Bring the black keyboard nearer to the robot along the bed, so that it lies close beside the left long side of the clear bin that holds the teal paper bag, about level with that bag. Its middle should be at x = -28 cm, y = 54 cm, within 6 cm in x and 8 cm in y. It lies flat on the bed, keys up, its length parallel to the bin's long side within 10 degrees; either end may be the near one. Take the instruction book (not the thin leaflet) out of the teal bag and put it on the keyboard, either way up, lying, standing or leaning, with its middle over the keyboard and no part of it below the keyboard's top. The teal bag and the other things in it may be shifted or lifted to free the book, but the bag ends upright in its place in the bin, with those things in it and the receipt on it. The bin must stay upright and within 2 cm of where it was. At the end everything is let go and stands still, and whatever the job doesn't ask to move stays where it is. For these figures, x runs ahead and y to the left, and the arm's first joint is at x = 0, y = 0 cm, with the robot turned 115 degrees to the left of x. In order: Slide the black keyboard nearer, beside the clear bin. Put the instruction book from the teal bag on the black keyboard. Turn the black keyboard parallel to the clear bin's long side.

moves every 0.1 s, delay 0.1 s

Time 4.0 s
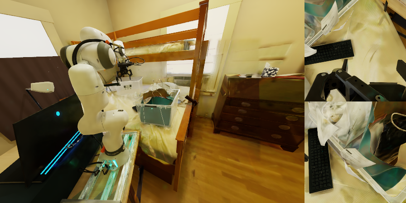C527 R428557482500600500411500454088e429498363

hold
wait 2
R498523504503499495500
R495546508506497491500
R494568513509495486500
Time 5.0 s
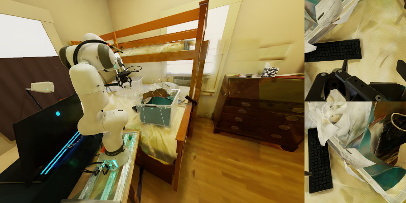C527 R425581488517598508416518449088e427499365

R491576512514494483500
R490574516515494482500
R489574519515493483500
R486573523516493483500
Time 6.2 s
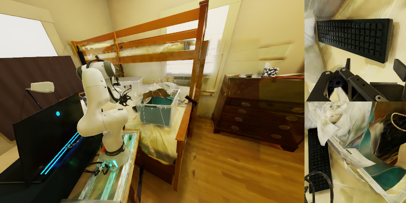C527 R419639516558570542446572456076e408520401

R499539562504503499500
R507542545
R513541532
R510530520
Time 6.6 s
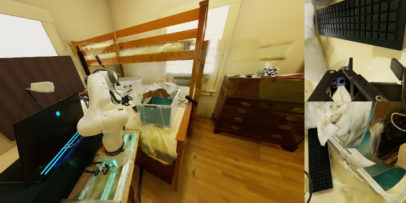C527 R421649532562566543447575461071e405534413

R504520512
R497511507500498503500
R494507504500498504500
R493505502500498504500
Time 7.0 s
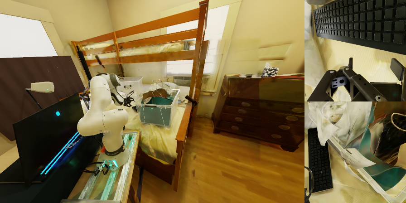C527 R424655536563565542448576462071e405541417

R494505501500498504500
R494506500499498504500
R494506500499498504500
R496506499499498503500
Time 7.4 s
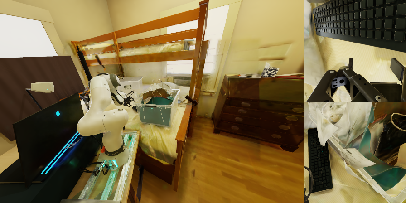C527 R424655537562565543447576462071e405541418

R497504498
R498503498
R498501497
R498500497
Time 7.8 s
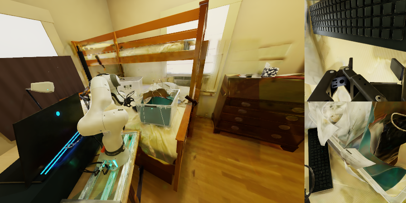C527 R423656537560567544446575461071e406542418

R499500497
R500499498
R501499498
R501499498
R501499498
R501499498
R500498498
R500498499
R500498499
R500498499
R500498499
R500498499
hold
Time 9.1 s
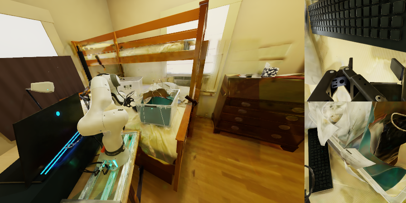C527 R423656537560567544446574460071e406541418

hold
hold
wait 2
R505500492500497500500
R510501484500495500500
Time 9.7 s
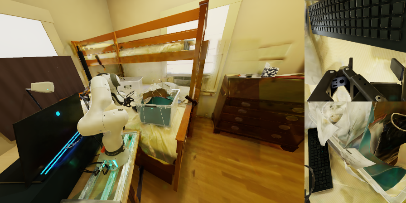C527 R423656536560567543446574460071e406541417

R514500478501492500500
R518499474502491500500
R518498473502492501500
R519499470501493500500
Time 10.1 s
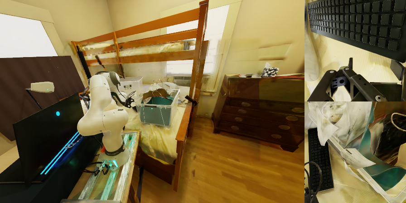C527 R425656532556567548450574455071e407537416

R516501474501496500500
R513502480501497500500
R509503486
R507504489
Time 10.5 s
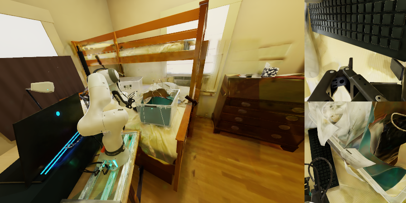C527 R428655527552568552452574452071e408532413

R496504482
R486504473
R486503461504501496500
R492500454507501493500
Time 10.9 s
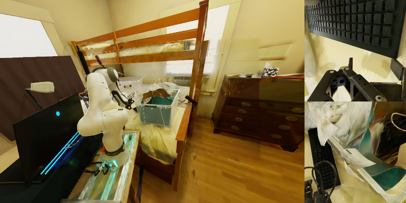C527 R426657521552568552452573451071e407530411

R499496464508502493500
R512494467511502491500
R522493472513502490500
R527493474514502489500
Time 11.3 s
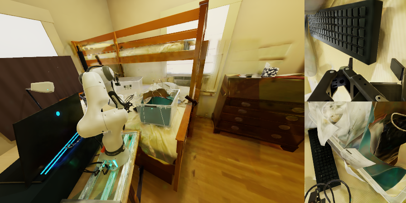C527 R424659509556562555458579455071e402527406

R520493483511501492500
R516492488510500493495
R513490492510500494495
R513490493510500494500
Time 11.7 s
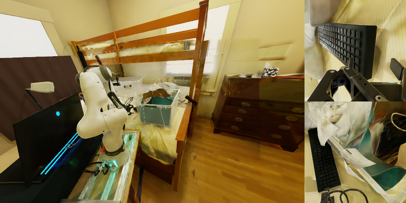C527 R430660501562553558464585461068e399526404

R512491495510500495500
R510491497509500496500
R509491499508500496500
R507491502508499496500
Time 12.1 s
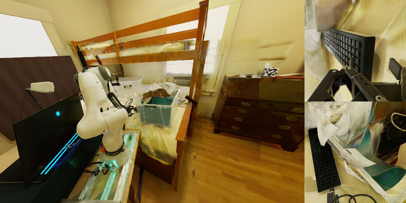C527 R433660496565547560468588465066e397526403

R506491502508499496500
R506492502508499497500
R505493504507499498500
R504493506506499498500
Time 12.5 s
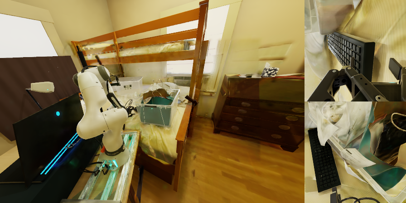C527 R434660494566544561470590468066e396526403

R504493508506499498500
R503492510505499498500
R502493510505499498500
R502493511505499499500
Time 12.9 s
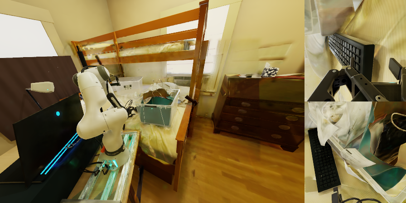C527 R435660493566543561471590469066e396526403

R502493510505499499500
R501495509504499499500
R500497507503499499500
R499500505
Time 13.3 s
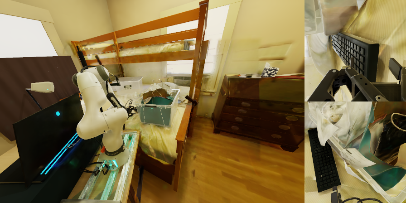C527 R436658494566540563472592472066e395526402

R500502504
R500503503
R500503503
R500502502
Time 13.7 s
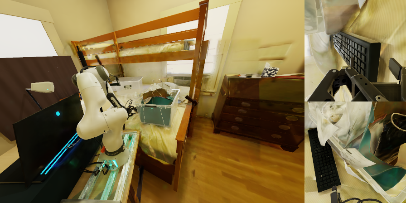C527 R436658495566539564472592473066e395526402

hold
hold
hold
hold
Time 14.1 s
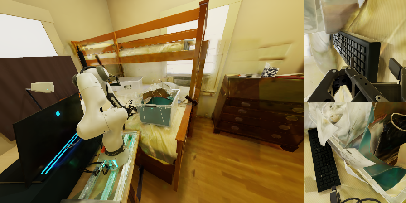C527 R436658496566539564473592473066e394527403

R508506507
R514511513
R518514516
R518514517
R516512516
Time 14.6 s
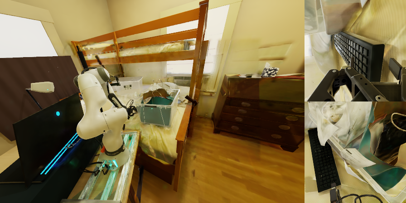C527 R439659498567537565474593474066e395529405

R512509514498500502500
R509507512498500503500
R507506510498500503500
R506505508498500503500
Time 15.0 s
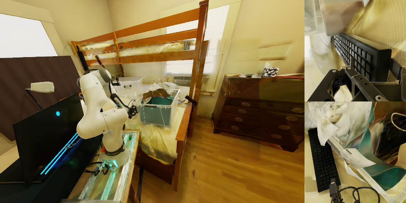C527 R443661503567536565474593474066e396532408

R506505507498500503500
R507505508
R507504507
R506503506
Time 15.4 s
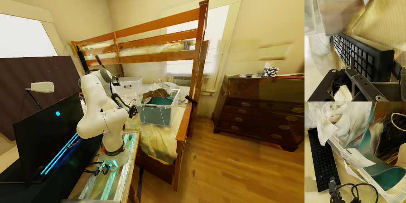C527 R445661504567537564473593474066e397533409

R504503505
R503502504
R502502503
R502501502
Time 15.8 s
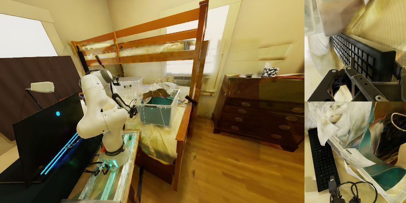C527 R445662505567538564473593474066e397533409

R501501501
hold
hold
hold
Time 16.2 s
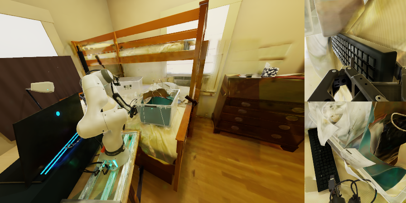C527 R446662506566539564471592473066e398533410

hold
R500500499499500499460
R500500499499500499460
R500499500500500499460
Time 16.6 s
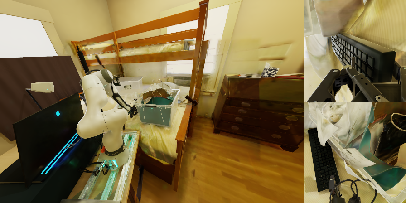C527 R446662505566540564471592473057e398533410

R501497501500500499460
R501497501500500499460
R501497501500500499460
R501497501500500499460
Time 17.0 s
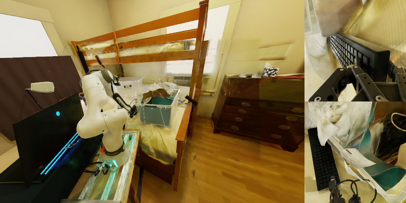C527 R446663505566540564471592472048e398533410

R501497501
R500497501
R500497501
R500497501
R494490496
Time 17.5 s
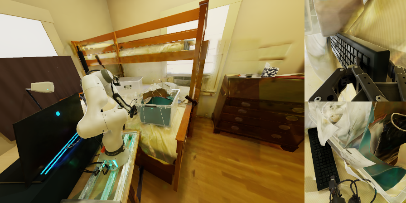C527 R446662505566540564472592472048e398533410

R489482492499500501490
R477483483
R467486473
R463493466499502502460
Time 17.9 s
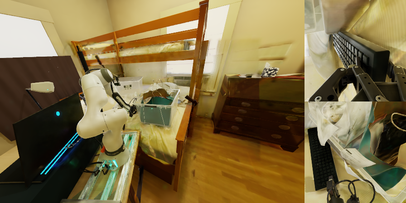C527 R444659506566539565473592472046e398531408

R458499459499502502460
R456503455498502501460
R460505456498502502490
R459505454498503502490
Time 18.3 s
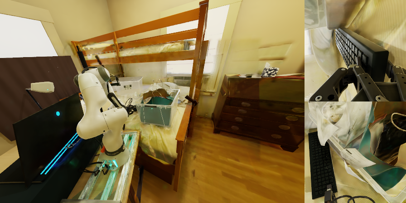C527 R433657501566538565473592473044e395528404

R459505454498503502490
R462504456497503502490
R462504456497502502490
R465505458497502502490
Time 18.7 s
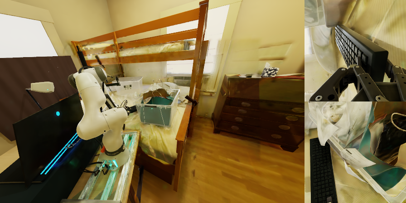C527 R422657493567538564473593474043e391526400

R469505460498502502490
R473505463498502502490
R478508466498502502490
R483510470498502502490
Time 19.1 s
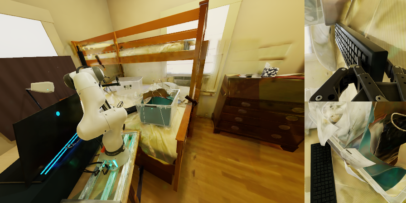C527 R413657487568538563472593474043e388526397

R486511473498502502490
R488512474
R489513475
R489515475
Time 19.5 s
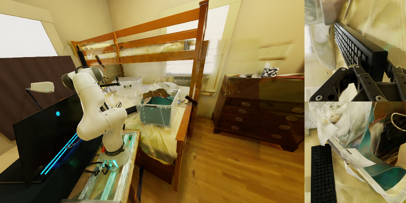C527 R409657485568538563472593474043e387526396

R489516476499501501490
R489517476
R491516477
R492515479
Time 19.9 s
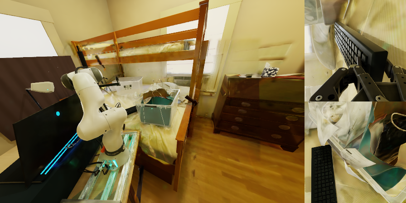C527 R408658483568537563474593474043e386526396

R493514481499502503490
R494513482499502503490
R494513482499502503490
R494513482499502503490
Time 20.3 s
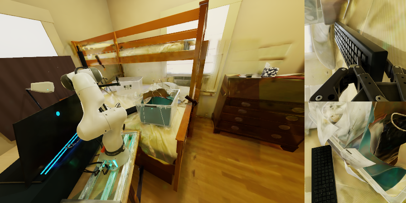C527 R407659483568537563474593474043e385526396

R495513483499502503490
R497511486499501503490
R499508491
R500505496
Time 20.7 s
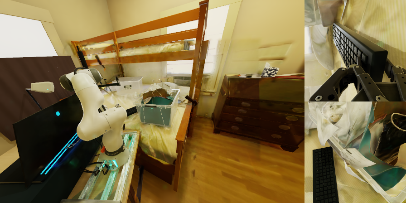C527 R406661479569537562473593474044e384527395

R501503499
R500502500
hold
R500502501499501502517
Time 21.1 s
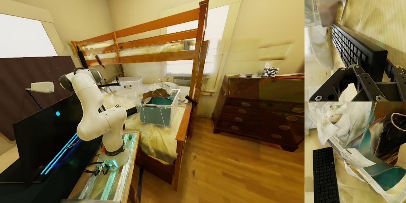C527 R406661478568538562473593474044e384527395

R500502501499501502517
R500501501499501502517
R503494505501500498510
R505491507502500497500
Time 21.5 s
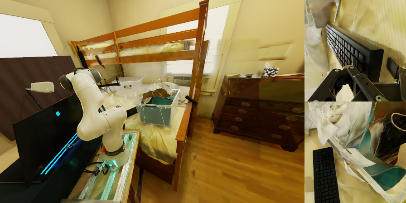C527 R405664477567542561469591472060e384527395

R505491507502499497500
R504491506502499497500
R502492506502499497500
R500494505501498497500
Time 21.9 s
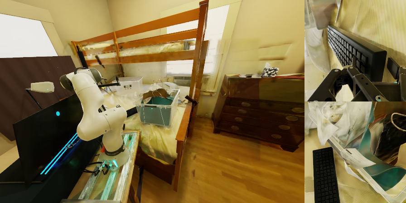C527 R406663477568541560469591473060e384527395

R499496504
R498498503
R498499502
R489498492495498505500
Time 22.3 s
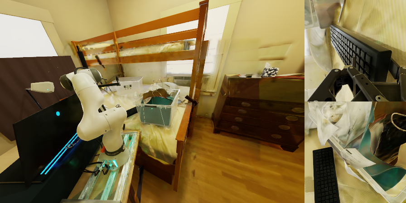C527 R406662478568539561471592474060e385526395

R480496482490498510500
R479486478485497516500
R485476476481498519500
R497462478479498521500
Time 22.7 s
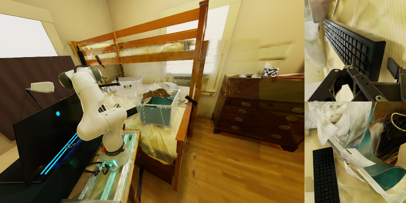C527 R400661477563549561466587466060e389522392

R504453481478497521500
R510444484478493520500
R513439485478490518500
R515435487479487516500
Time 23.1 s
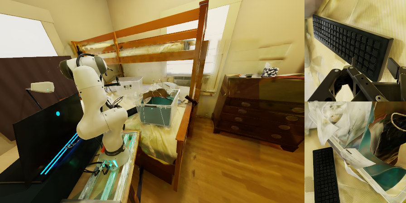C527 R400647476549570551454571447060e405508383

R515435488481485515500
R509453488487488512500
R507456489488488511500
R502473489491491509500
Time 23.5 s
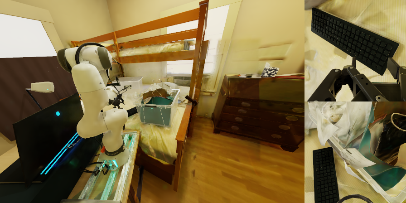C527 R406628476535583543456555429060e421500368

R503468493489489509500
R503476495491492508500
R507463498489489510500
R511451499487486510500
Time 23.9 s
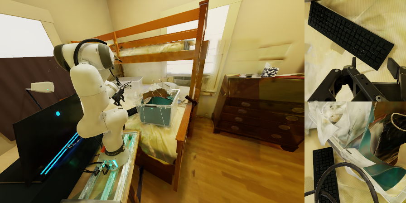C527 R408618475525589538461545420060e428498359

R514437500486483510500
R514426502487480510500
R513423502489479509500
R512423502490478507500
